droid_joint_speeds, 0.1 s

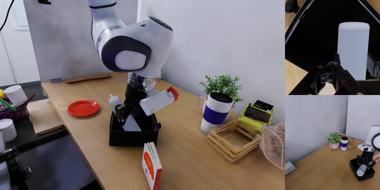R joints -11 33 15 -126 21 156 -112, 533 73 62, -2 26 -96, -100 -7 0, 48. Camera 246 -275 399, 63 63 -45, 74 -67 9

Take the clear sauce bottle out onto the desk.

[0.73, -0.47, -0.57, -0.11, -0.81, -0.21, 0.99, 0.90]
